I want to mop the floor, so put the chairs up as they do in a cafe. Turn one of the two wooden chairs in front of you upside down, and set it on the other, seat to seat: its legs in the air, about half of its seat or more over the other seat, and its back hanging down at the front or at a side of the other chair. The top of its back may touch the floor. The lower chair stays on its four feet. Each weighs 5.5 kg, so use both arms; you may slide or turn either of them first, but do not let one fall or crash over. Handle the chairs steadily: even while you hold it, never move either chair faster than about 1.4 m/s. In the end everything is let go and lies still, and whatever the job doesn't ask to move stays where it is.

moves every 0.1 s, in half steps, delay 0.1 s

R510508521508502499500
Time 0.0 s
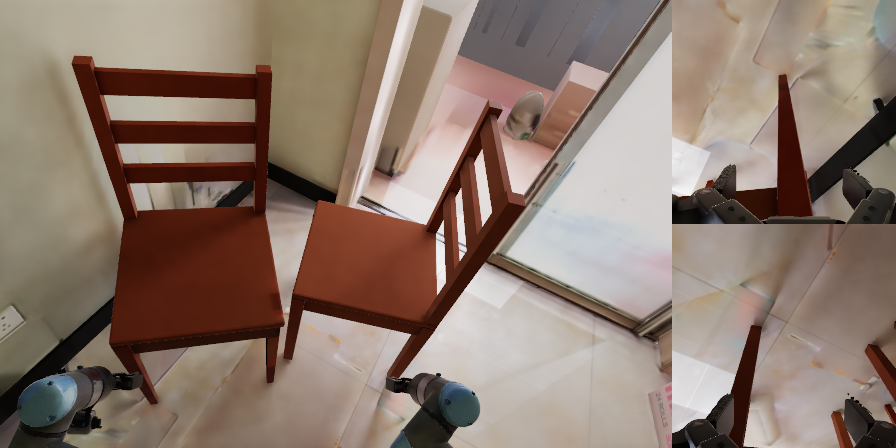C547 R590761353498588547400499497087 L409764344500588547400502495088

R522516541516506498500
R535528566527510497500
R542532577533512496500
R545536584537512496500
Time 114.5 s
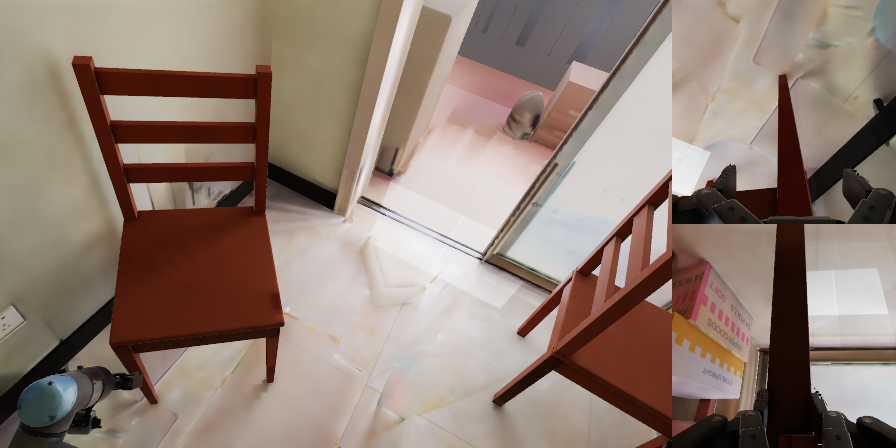C547 R793776327549550571417504555036 L409764344500588547400502495088

R525500509500494500490
R525500509500494500490
R525500511500492500490
R525500511500494500490
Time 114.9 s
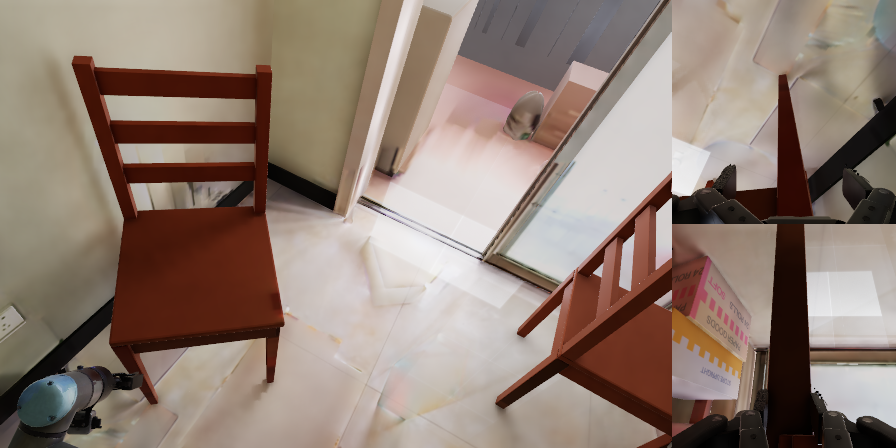C547 R798776329546551572415503552036 L409764344500588547400502495088

R525500511502494500490
R521500510502494500490
R515500508
R513500508
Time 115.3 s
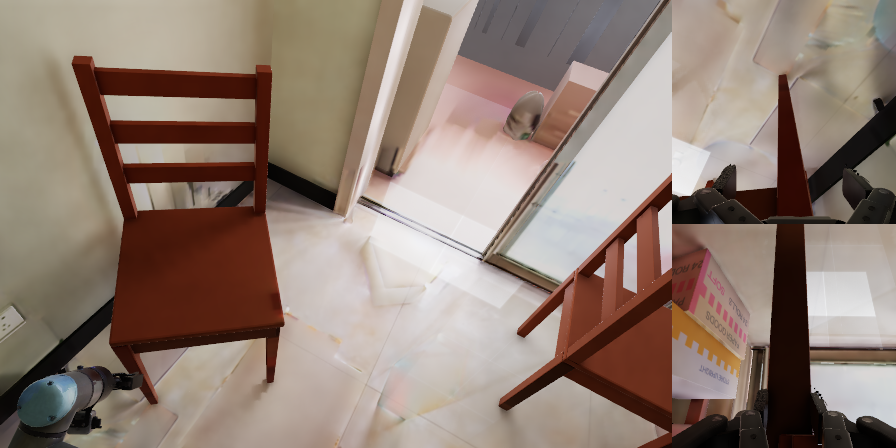C547 R802776330544550574413503549036 L409764344500588547400502495088

R513500508500496500490
R517500508
R513500510
R513500510500496500490
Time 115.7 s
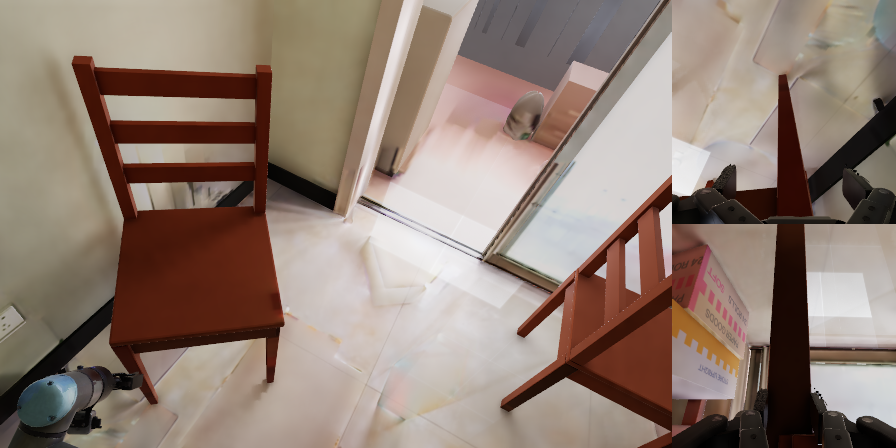C547 R805777330543551575412503548036 L409764344500588547400502495088

R511500507
R509500507
R505500507
R505498507500496500490
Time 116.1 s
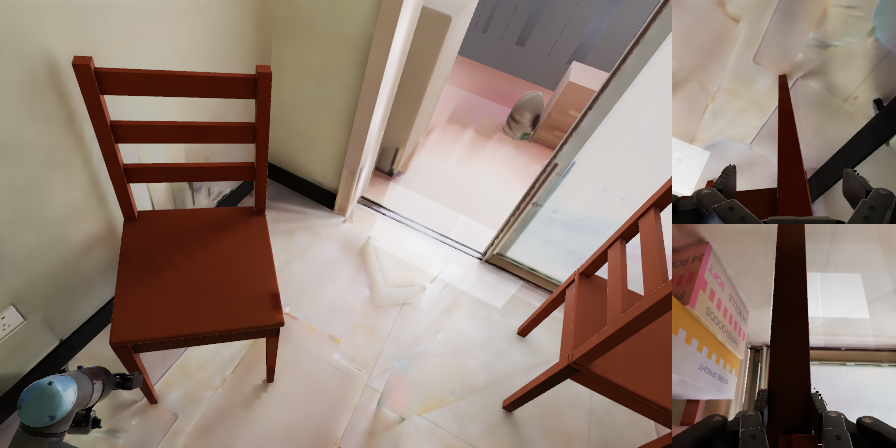C547 R807777331541551575412503547036 L409764344500588547400502495088

R505498507
R505498507
R505500507
R505500507
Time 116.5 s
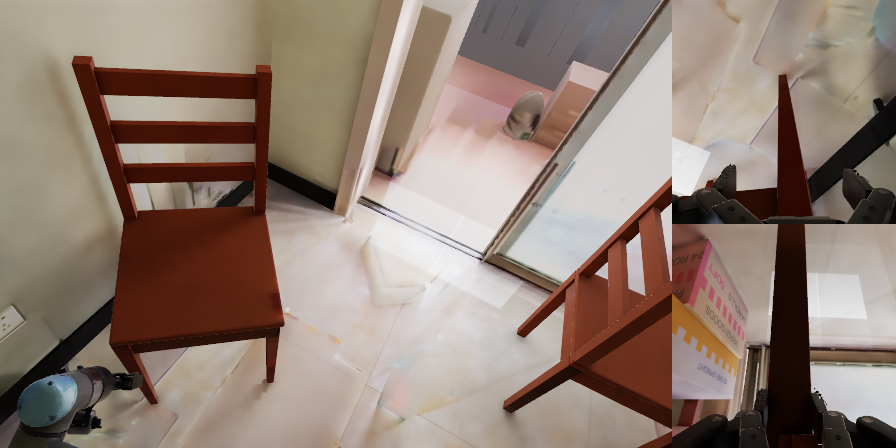C547 R808777331540551576411503546036 L409764344500588547400502495088

R505500507
R503500506502498500490
R503500506
R503498506
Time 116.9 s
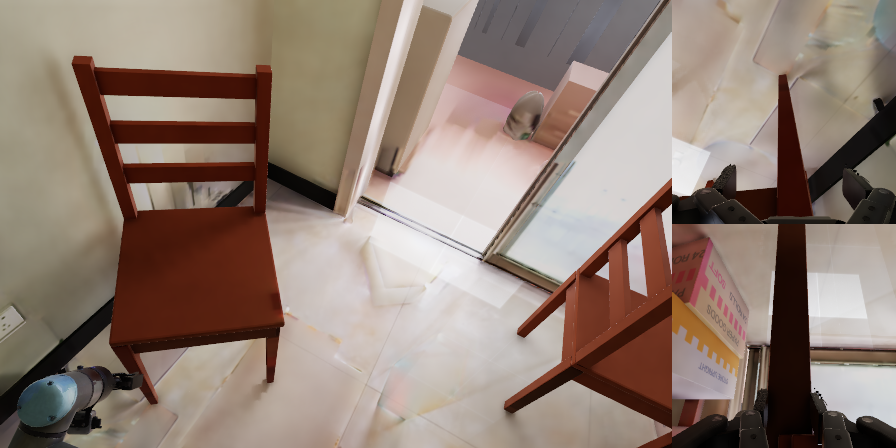C547 R809777332540550576411502545036 L409764344500588547400502495088

R503500506500498500490
R503500506
R503498506
R503500506500496500490
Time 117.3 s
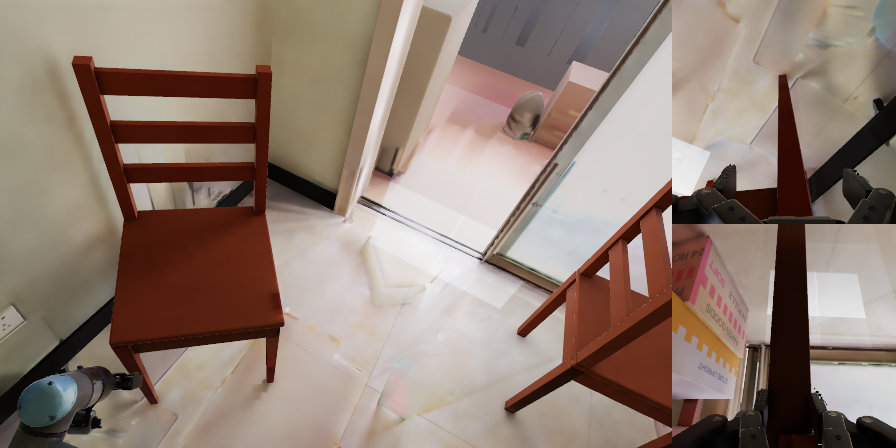C547 R810777332540551577411502545036 L409764344500588547400502495088

R503500506
R502500504
R502500504
hold
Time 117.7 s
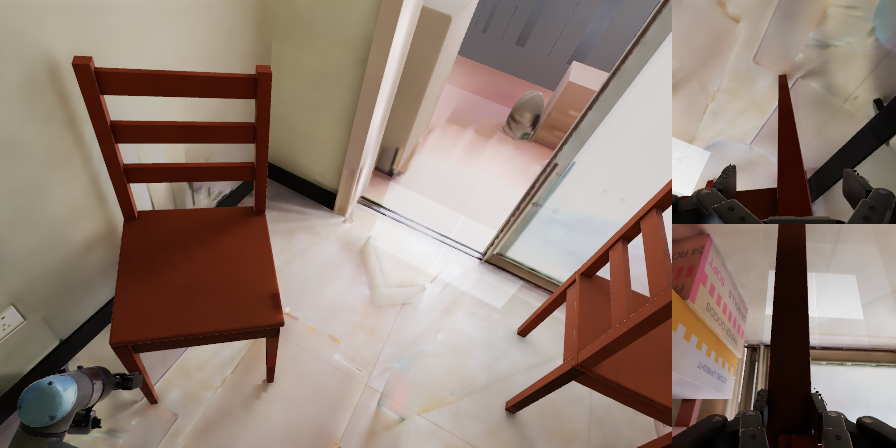C547 R811778332539551577410502543036 L409764344500588547400502495088

hold
hold
hold
hold
R498500504
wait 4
R498500502
hold
R500502502
R502504500
R504508498502500502490
R506510499
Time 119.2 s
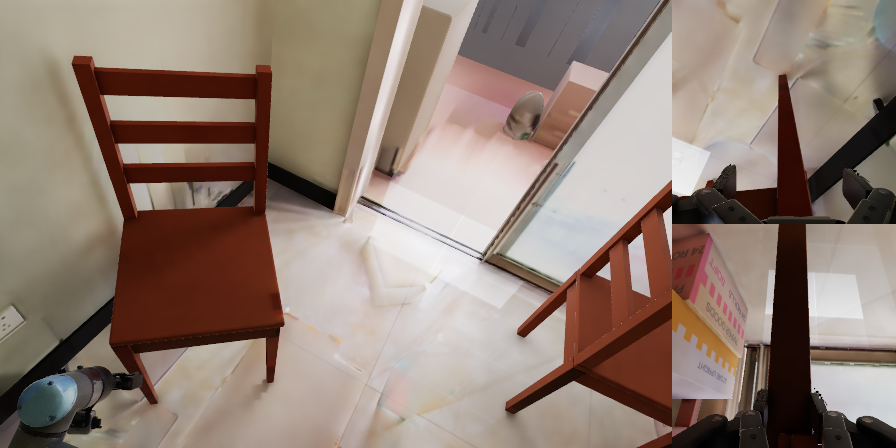C547 R811778332538551577410502543036 L409764344500588547400502495088

R504508498502500502514
R502506498
R500508498500500502507
R500508498
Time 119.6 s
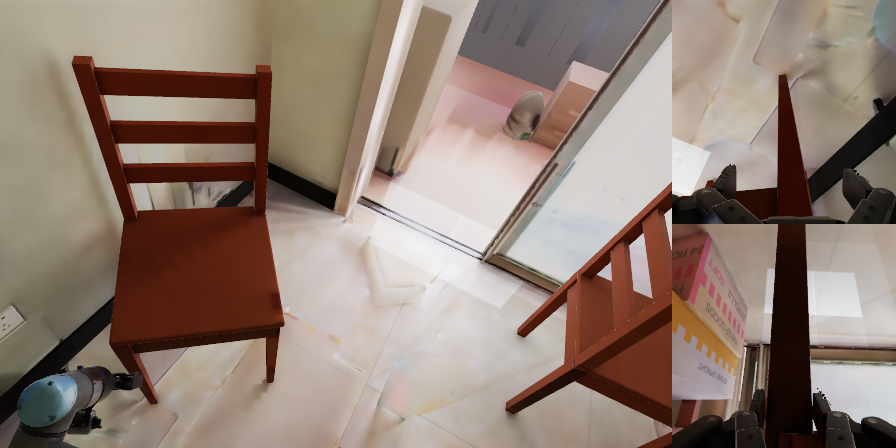C547 R811778332538550578410501543050 L409764344500588547400502495088

R500510500500500502504
R502512498500500502508
R500512496500500502520
R499512494500500502510
